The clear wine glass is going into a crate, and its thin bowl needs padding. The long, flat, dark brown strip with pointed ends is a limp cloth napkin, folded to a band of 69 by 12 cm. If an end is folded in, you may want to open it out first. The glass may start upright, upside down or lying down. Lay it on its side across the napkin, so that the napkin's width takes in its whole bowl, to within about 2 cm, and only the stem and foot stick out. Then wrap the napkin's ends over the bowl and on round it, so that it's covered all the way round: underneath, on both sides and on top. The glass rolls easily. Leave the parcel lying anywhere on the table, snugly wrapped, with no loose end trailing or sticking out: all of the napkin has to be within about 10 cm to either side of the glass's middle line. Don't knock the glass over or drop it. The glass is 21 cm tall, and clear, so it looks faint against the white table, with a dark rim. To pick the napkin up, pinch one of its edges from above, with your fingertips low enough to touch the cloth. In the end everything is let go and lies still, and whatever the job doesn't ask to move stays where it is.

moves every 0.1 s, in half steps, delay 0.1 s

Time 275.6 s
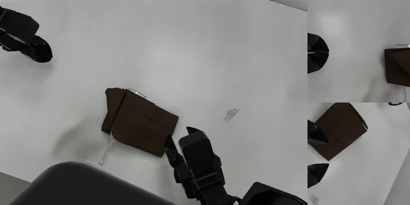C579 R512702271479577560593496537037e584632179 L429722323538591481456500410000e379609277

R515506494496500493500
R512504497497500495500
R512502499499500494500
R512502497499500494500
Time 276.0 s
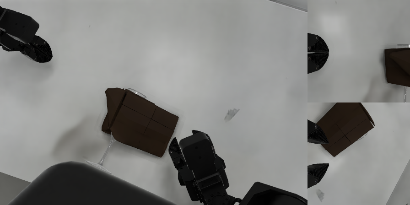C579 R515704270482579559592493538037e585631179 L429722323538591481456500410000e379609277

R512502497499502494500
R506502501
hold
hold
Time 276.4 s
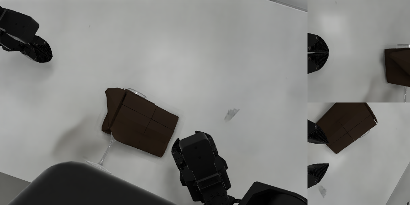C579 R516704270485580558592490537037e584632179 L429722323538591481456500410000e379608276

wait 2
L526490487504498509514
L550480475508498517508
L566474467508504515507
L562476466508502517507
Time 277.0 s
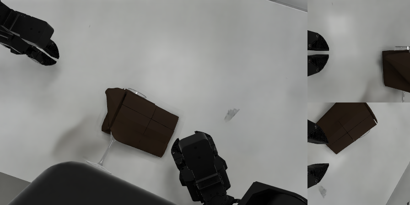C579 R516704270485580558592490537037e584632179 L435720321531594485457500410007e377607276

L562474468511500518507
L565472470510502516505
L565474470508502515509
L567472471508502517508
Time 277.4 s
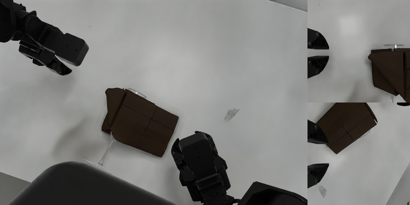C579 R516704270485580558592490537037e584632179 L447715315516598493458500409014e379608277

L565474472508502517506
L567474471508502517510
L563476470508502517508
L561476473508502515506
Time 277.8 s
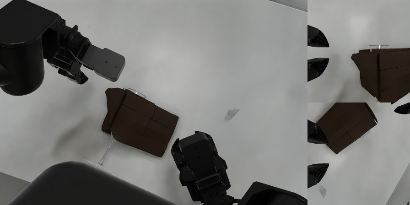C579 R516704270485580558592490537037e584632179 L459710309502600499457500410025e388615281

L537486483504502509500
L530488487504502507508e536518512
L524488490504500509508e538518511
L531490484504500507506
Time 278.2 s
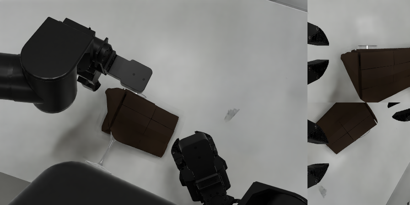C579 R516704270485580558592490537037e584632179 L466707306496600502457500410032e397620285

L520492491503500505500
L517494494503500505500
L512494497503500505500
L514494497
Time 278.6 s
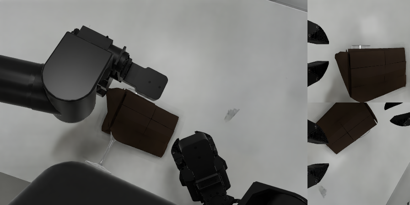C579 R516704270485580558592490537037e584632179 L470706304492600504457500410034e404622288

L512496497503500503500
L512496497503500505500
L509496496e521510501
L504496501e507510496
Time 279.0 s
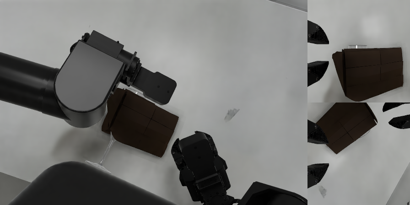C579 R516704270485580558592490537037e584632179 L473705303489599506456501410034e408622289

hold
hold
hold
L502520500
L503534497
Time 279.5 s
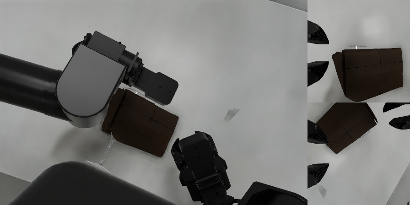C579 R516704270485580558592490537037e584632179 L473706303489599506457501410034e409624288

L501538494
L501530498
L500522500
L500518500
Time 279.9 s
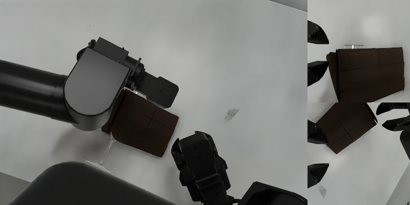C579 R516704270485580558592490537037e584632179 L473713303489599506457500410034e409627286

L498516500e499518480
L498514500e499518480
L497516497
L498514500
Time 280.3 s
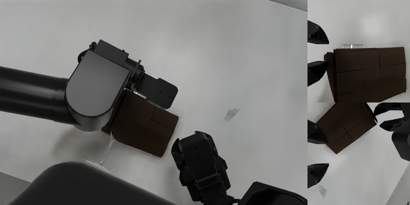C579 R516704270485580558592490537037e584632179 L473716303489599506457500410034e409629283

L498512500
L498508500500500502467
L500502500500500502467
L500500500500500500476
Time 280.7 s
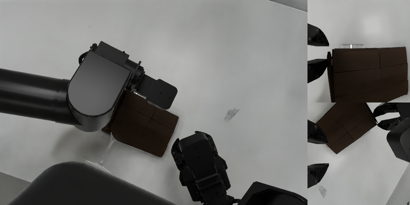C579 R516704270485580558592490537037e584632179 L473717303489599506457500410017e410630282

L500500502500500500492
L500500502500500500492
L498500500500500500492
hold
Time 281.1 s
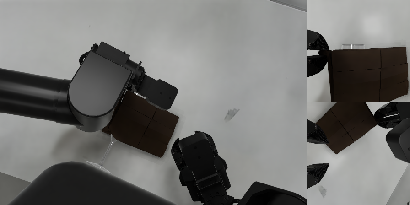C579 R516704270485580558592490537037e584632179 L473717303488599506457500410009e409630282

hold
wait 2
L486480510496500491492
L473458517491500482492
L463468526489498474492
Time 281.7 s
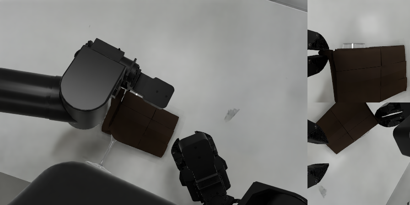C579 R516704270485580558592490537037e584632179 L470714304495600502456499410009e403627281

L466490521486498468492
L465506517484498469492
L470510520484498469492
L475520514484496469492
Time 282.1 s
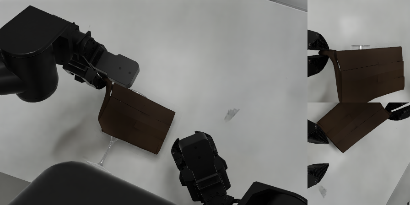C579 R516704270485580558592490537037e584632179 L466713307519598490455500411009e387620275

L475526516487496470492
L480530509485498471492
L480532511485498471492
L483536508486498475492
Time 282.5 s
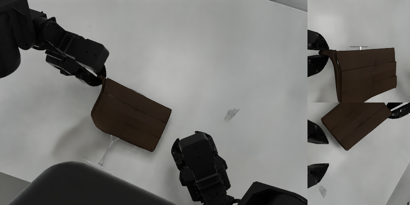C579 R516704270485580558592490537037e584632179 L464717308538591481455500410009e382618272

L489536505488498478492
L498532500489498482492
L494520501494498491492
L498516500496498493492
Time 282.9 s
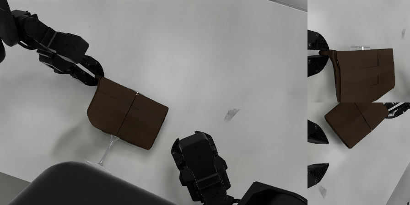C579 R516704270485580558592490537037e584632179 L462723309551582475456500410009e385621271

L502514500496500493492
L502516500496500493492
L502514500496500493492
L500516500496498493492
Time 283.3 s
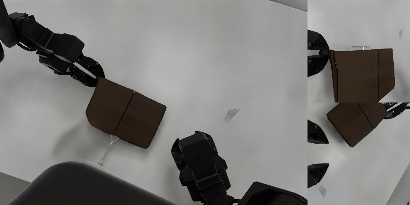C579 R516704270485580558592490537037e584632179 L462726309556578473456500410009e388624272

L502516500496498491492
L500510500
L500504500
hold
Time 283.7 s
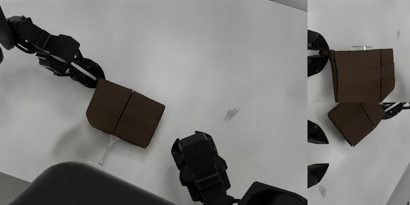C579 R516704270485580558592490537037e584632179 L462728309560575472457500410009e391627272

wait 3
L500504502
L500508500
L500506500500502500522
L500504500500502502522
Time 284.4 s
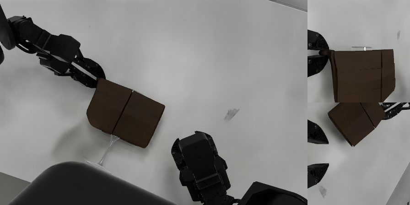C579 R516704270485580558592490537037e584632179 L463729309560575472457500410011e392627272

L500502498498500500519
L501500498498500500508
L500502498
hold
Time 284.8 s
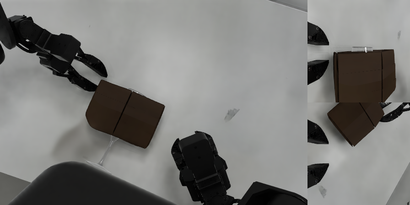C579 R516704270485580558592490537037e584632179 L463729309559575471457500410029e392627272

hold
hold
L483478506
L465458515
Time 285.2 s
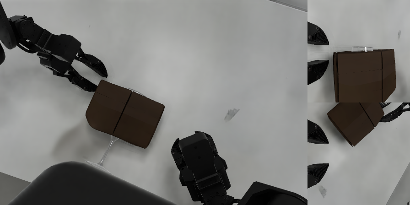C579 R516704270485580558592490537037e584632179 L462728309559575471456499410030e391626272

L439446527507500513505
L431444527512500522505
L429438528515500527510
L424442527516500531507
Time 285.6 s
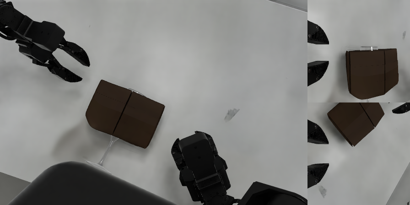C579 R516704270485580558592490537037e584632179 L450718314551583475457499410034e382617272

L456464515509502518505
L491486504
hold
hold
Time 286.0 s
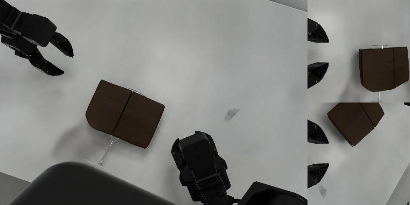C579 R516704270485580558592490537037e584632179 L443712317541589479456499410039e375608272

hold
hold
hold
hold
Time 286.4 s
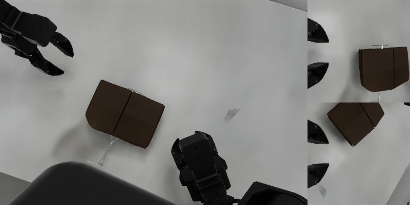C579 R516704270485580558592490537037e584632179 L443712317541589479456499410039e375608272

hold
hold
hold
hold
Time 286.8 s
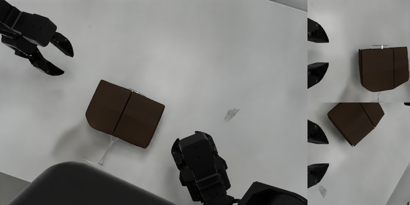C579 R516704270485580558592490537037e584632179 L443712317541589479456499410039e375608272

hold
hold
hold
hold
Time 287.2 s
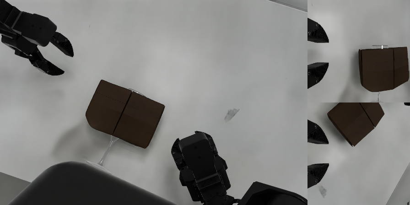C579 R516704270485580558592490537037e584632179 L443712317541589479456499410039e375608272

done
